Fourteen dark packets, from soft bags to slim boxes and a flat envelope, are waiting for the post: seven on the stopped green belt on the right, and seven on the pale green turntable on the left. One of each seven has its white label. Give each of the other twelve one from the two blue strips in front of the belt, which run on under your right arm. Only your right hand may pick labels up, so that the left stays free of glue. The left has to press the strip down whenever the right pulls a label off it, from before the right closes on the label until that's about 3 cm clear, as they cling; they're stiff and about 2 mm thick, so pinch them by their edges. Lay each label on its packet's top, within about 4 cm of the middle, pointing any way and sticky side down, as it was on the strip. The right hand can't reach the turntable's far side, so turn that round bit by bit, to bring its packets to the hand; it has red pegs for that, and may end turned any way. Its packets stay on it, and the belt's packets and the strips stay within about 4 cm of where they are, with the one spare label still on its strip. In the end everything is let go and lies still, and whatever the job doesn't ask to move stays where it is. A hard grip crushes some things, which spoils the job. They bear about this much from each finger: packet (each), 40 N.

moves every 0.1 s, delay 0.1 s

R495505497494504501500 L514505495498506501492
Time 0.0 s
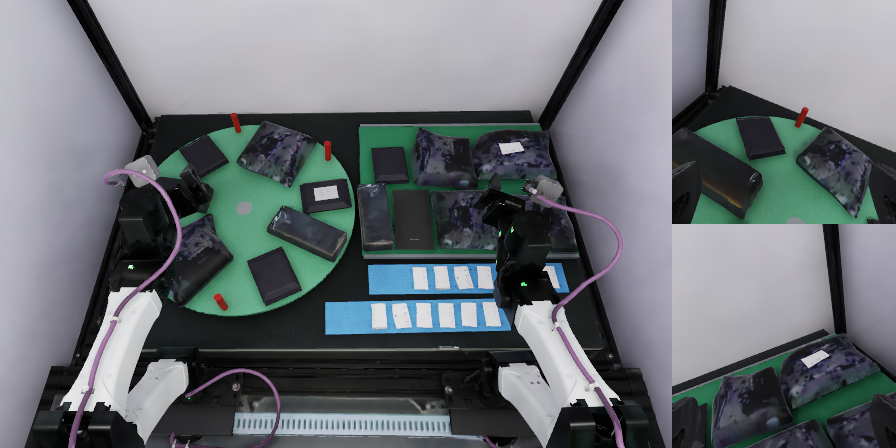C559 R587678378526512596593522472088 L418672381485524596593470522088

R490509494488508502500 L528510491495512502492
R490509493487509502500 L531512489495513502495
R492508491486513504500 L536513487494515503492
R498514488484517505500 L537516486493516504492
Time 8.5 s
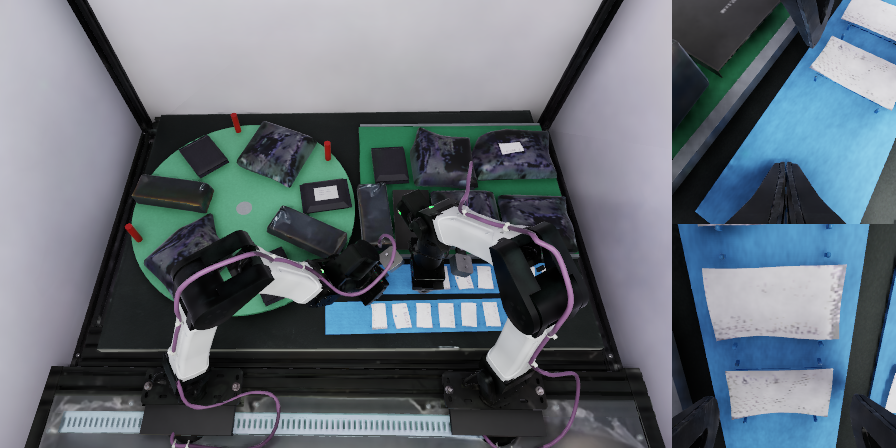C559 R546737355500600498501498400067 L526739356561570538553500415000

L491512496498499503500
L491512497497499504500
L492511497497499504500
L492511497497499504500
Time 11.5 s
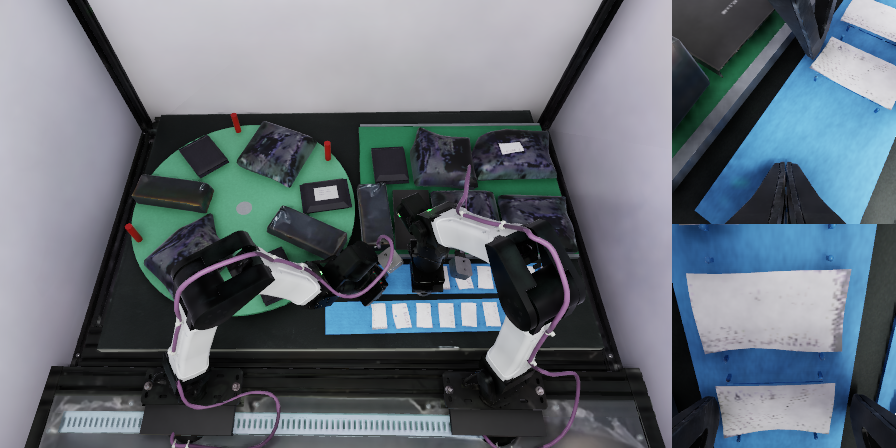C559 R547739354501600497501497400067 L526739356562569539553500415000

R498504504 L494509496498500504500
R499504503 L494509496498500504500
R499504503 L494509497498500504500
R499504503 L494509497498500504500
R499503503 L494509497498500504500
R499504503 L494509496498500504500
R499503503 L494509497498500504500
R499503503 L494509497498500504500
R499503503 L494509497498500504500
R499503503 L494509496498500504500
R499503503 L494509496498500504500
R499503503 L494509496498500504500
R499503502 L494509497498500504500
R499503502 L494508497498500504500
R499503503501500500485 L494509497498500504500
R499503503501500500485 L494509496498500504500
R499503501500500501490 L494509496498500504500
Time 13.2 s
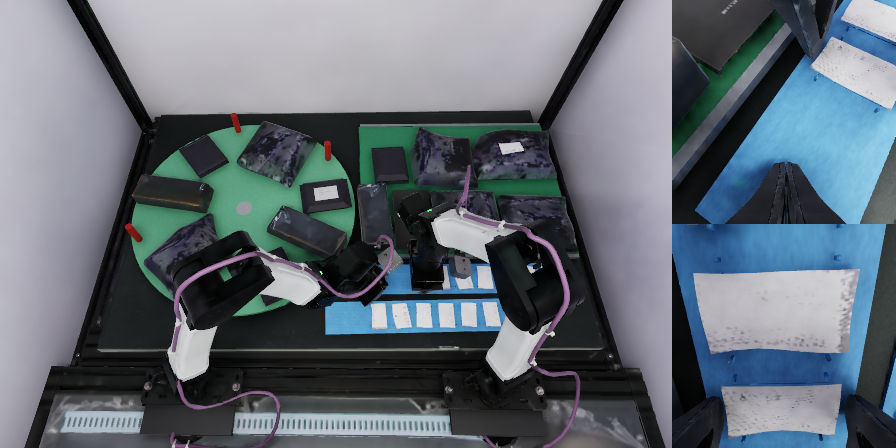C559 R547740355501600499501499400059 L526739356562569539553500415000

R499503498499500501495 L494509496498500504500
R499503498499500501495 L494509497498500504500
R499503498499500501495 L494509497498500504500
R500501499499499501505 L494509497498500504500
R501498499 L494509496498500504500
R500495499 L494509496498500504500
R499492499 L494509496498500504500
R499479499 L494509497498500504500
R499465500 L494509497498500504500
R499465500 L494508497498500504500
R499469500 L494509496498500504500
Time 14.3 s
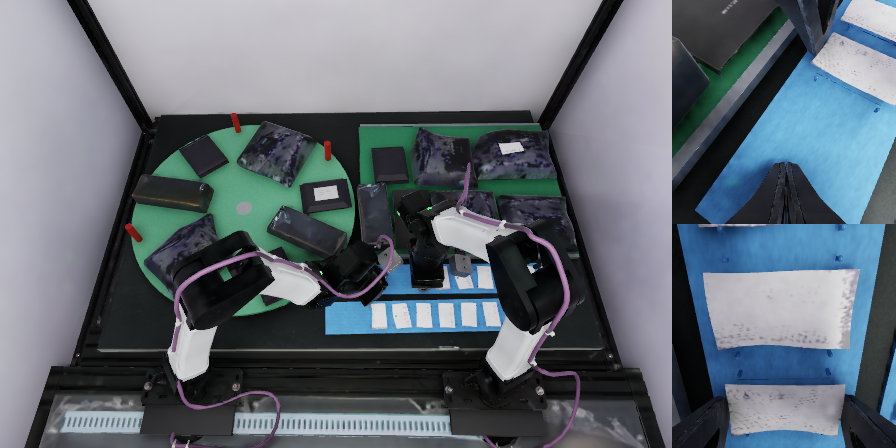C559 R547738355502600498501498400057 L526739356562569539553500415000

R500478498 L494509496498500504500
R500484497 L494509496498500504500
R499485499 L494509497498500504500
R498486501 L494509497498500504500
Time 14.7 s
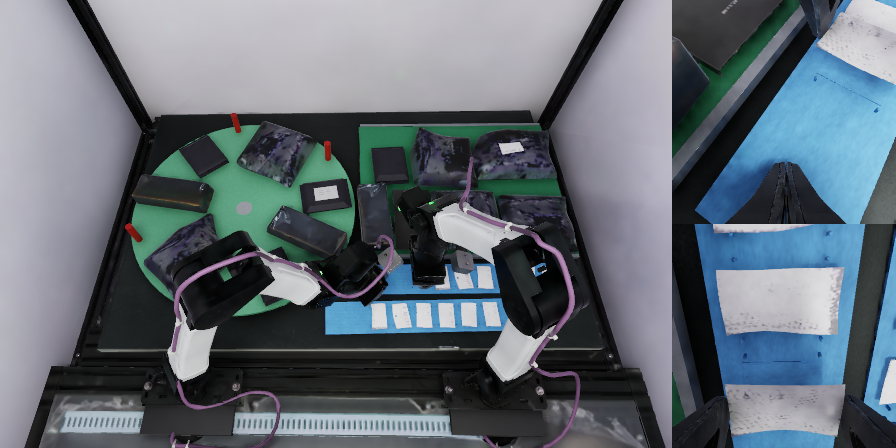C559 R547734355502600498501498400057 L526739356562569539553500415000

R498489502 L494509497498500504500
R499495501 L494509497498500504500
L494509497498500504500
L494509496498500504500
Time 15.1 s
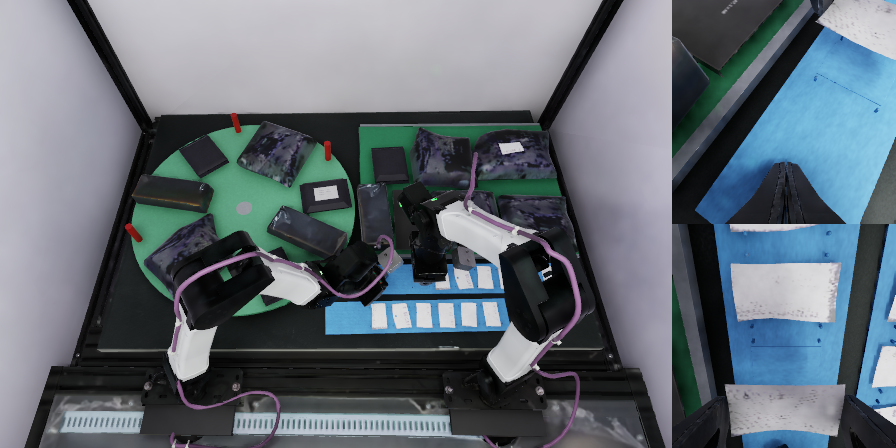C559 R546731355501600499503499400057 L526739356562569539553500415000

L495509496498500504500
L494509496498500504500
L494509497498500504500
L494509497498500504500
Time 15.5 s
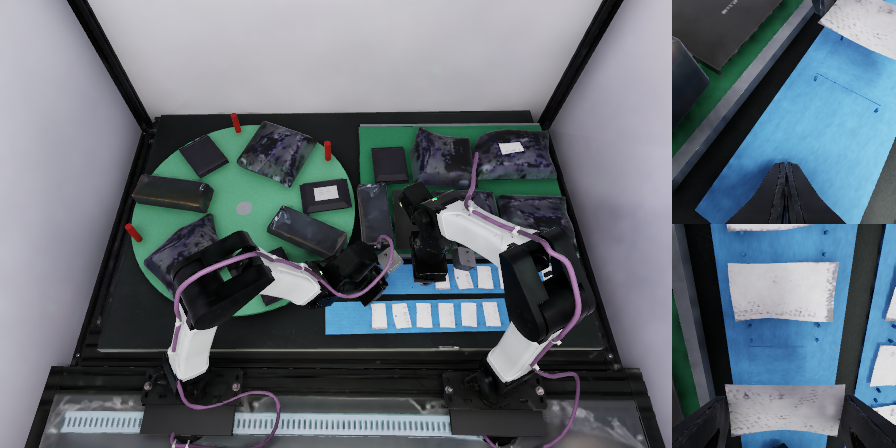C559 R546731355500600499502499400057 L526739356562569539553500415000

R501479504 L494509497498500504500
R503456508 L494509497498500504500
R505437516501499500500 L494509496498500504500
R509429518500497500500 L495509496498500504500
R514447519498496499500 L494509496498500504500
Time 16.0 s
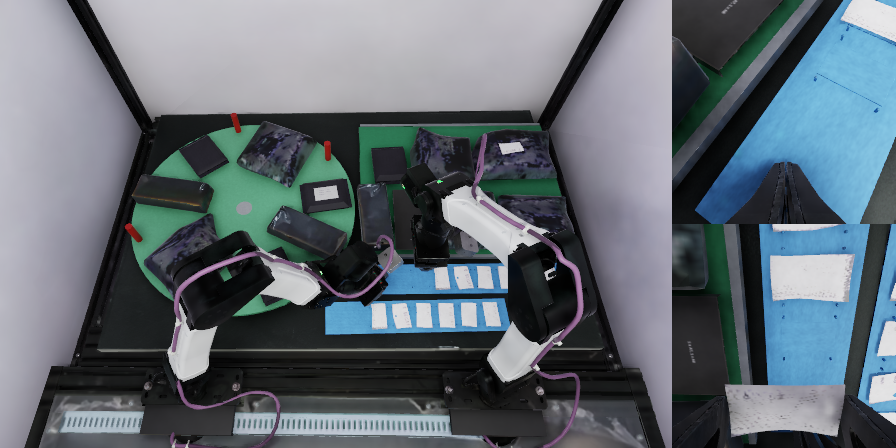C559 R546718362498600503502503400057 L526739356562569539553500415000

R518467520495495497500 L494509497498500504500
R516489515493495496500 L494509497498500504500
R501503519493495497500 L494509497498500504500
R487506522495494498500 L494509497498500504500
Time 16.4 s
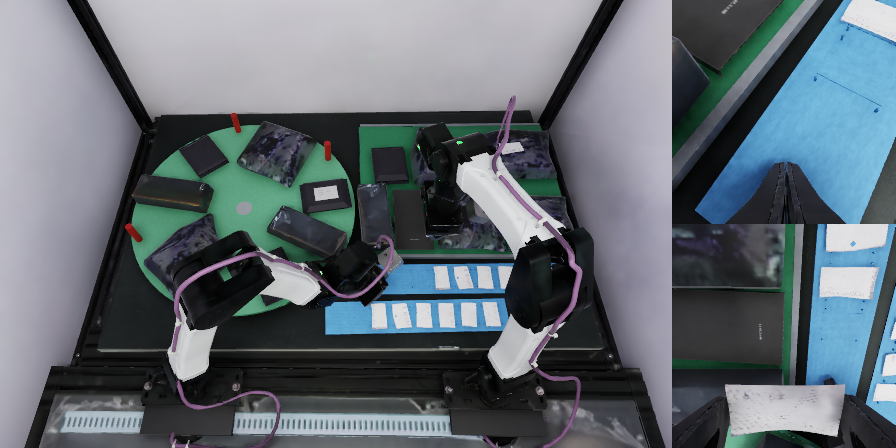C559 R550705371498600505504505400057 L526739356562569539553500415000

R476504530498494499500 L494509497498500504500
R480505522499495500500 L494509496498500504500
R474506517499496500500 L494509496498500504500
R468507514499496500500 L494509496498500504500
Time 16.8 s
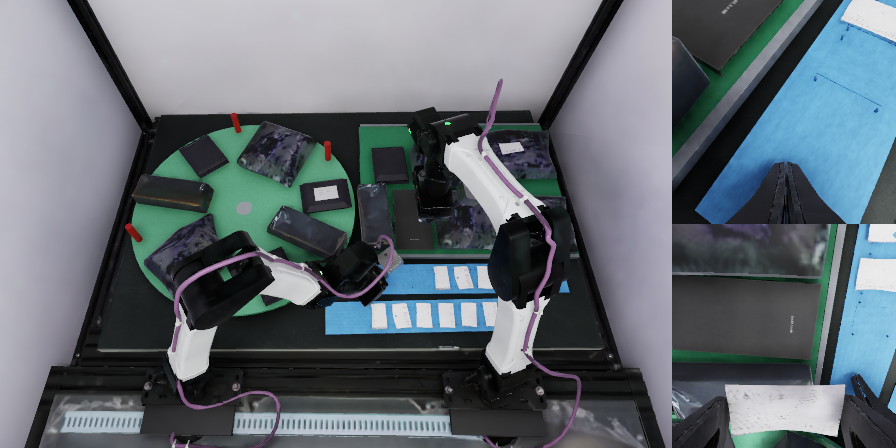C559 R546705380498600504506504400057 L526739356562569539553500415000

R459506521501496500500 L494509497498500504500
R465508517500497500500 L494509497498500504500
R467515515 L494509497498500504500
R469520514498500499500 L494509497498500504500
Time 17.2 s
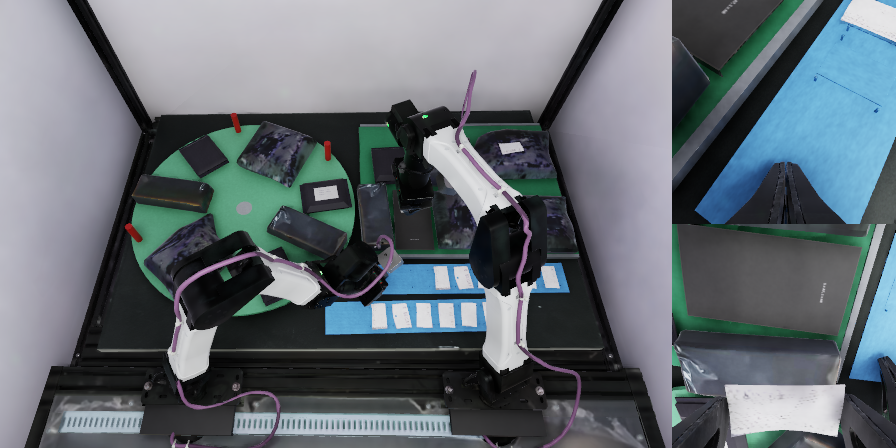C559 R536706387497600506512506401057 L526739356562569539553500415000

R467522516498500499500 L494509496498500504500
R467531514497499498500 L494509496498500504500
R469537512496499498500 L494509496498500504500
R472541512496499497500 L494509497498500504500
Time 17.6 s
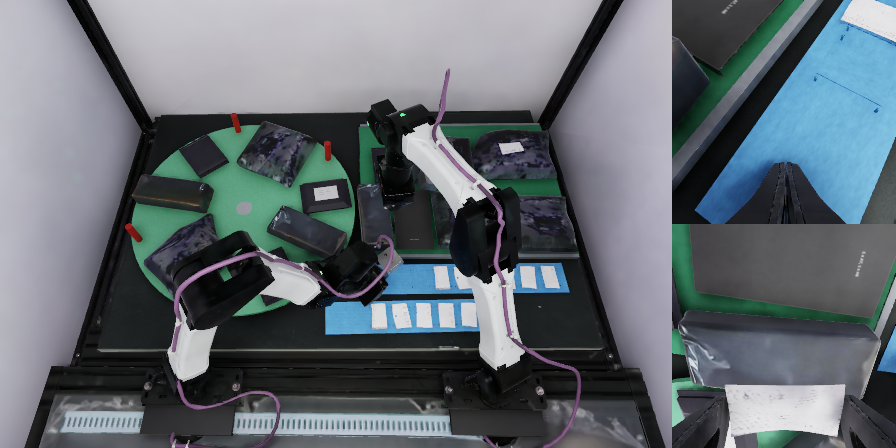C559 R528712393497600505514505401057 L526739356562569539553500415000

R479532508497500498500 L494509497498500504500
R485526503497501498500 L494509497498500504500
R491520499498501498500 L494508496498500504500
R492517500 L494509496498500504500
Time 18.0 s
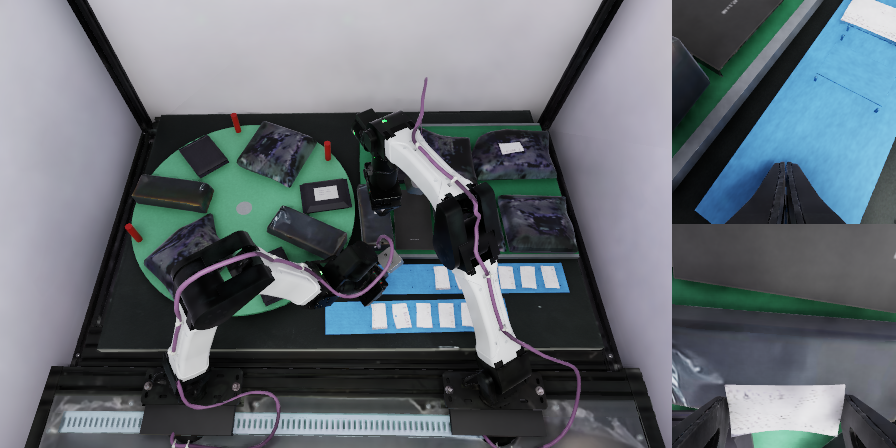C559 R523721395499600501516501401057 L526739356562569539553500415000

R492520500498501498500 L494509496498500504500
R493521500 L494509497498500504500
R493521499498501498500 L494509497498500504500
R493516500 L494509497498500504500
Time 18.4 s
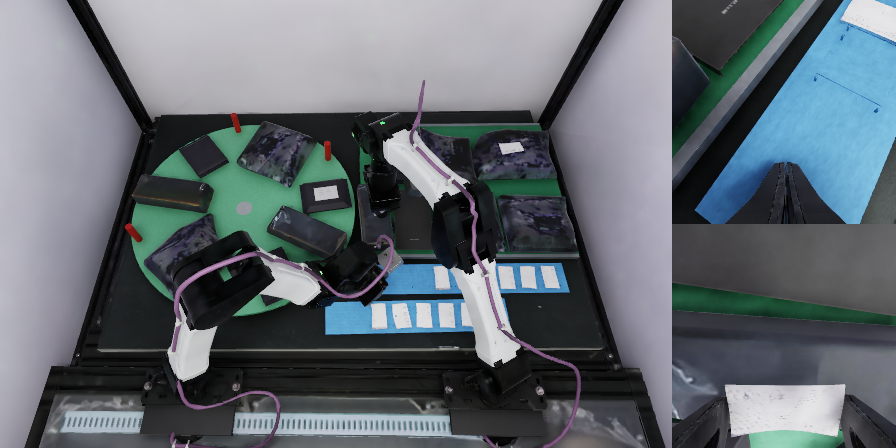C559 R523723395500600499515499401057 L526739356562569539553500415000

R493511500 L494509496498500504500
R493510499500501499518 L494509496498500504500
R493510498500501499518 L494508496498500504500
R494510497499501499514 L494509497498500504500
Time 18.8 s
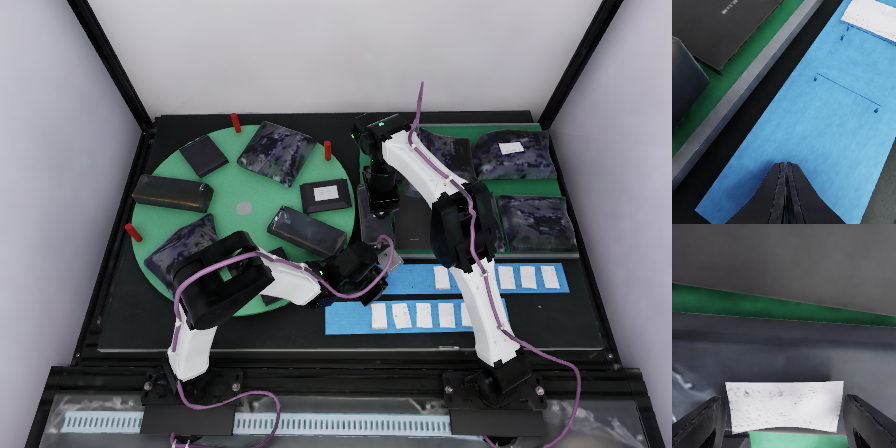C559 R523725395500600499515499401066 L526739356562569539553500415000

R494510497 L494509497498500504500
R495510497 L494509497498500504500
R496509497 L494509496498500504500
R499483499502500500500 L494509496498500504500
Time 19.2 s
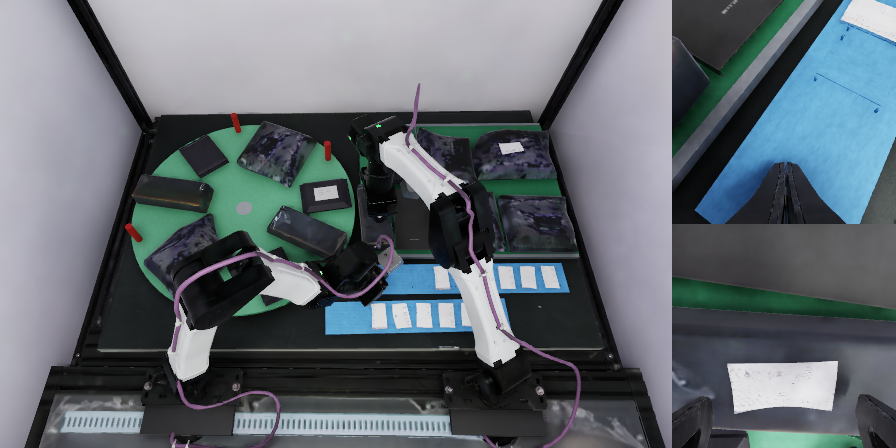C559 R522726395500600499515499401073 L526739356562569539553500415000

R501456501506500502500 L494509497498500504500
R514440494507501503495 L494509497498500504500
R528428486508502503495 L494509497498500504500
R528438485506502502494 L495509496498500504500
